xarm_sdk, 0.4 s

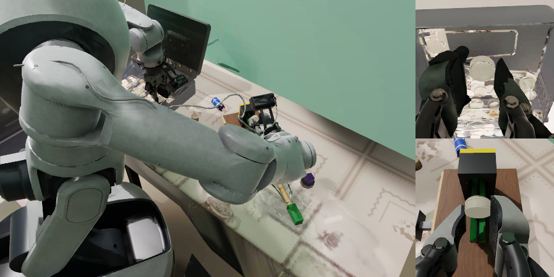R 471 -38 128, 8 93 -35, 100 -9 0, 23. L 226 254 68, 5 -8 -100, -87 -50 0, 23. Camera 70 -662 844, 24 63 -74, 93 -36 0
right.set_servo_cartesian([471.2, -37.7, 127.7, 179.8, -69.7, 85.1])
right.set_gripper_position(160)
left.set_servo_cartesian([226.5, 254.0, 67.6, -179.9, -5.4, -59.9])
left.set_gripper_position(160)

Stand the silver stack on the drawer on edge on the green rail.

right.set_servo_cartesian([470.5, -34.5, 115.7, 180.3, -69.8, 84.6])
right.set_gripper_position(61)
left.set_servo_cartesian([226.6, 253.7, 67.6, -179.8, -5.4, -59.9])
left.set_gripper_position(60)
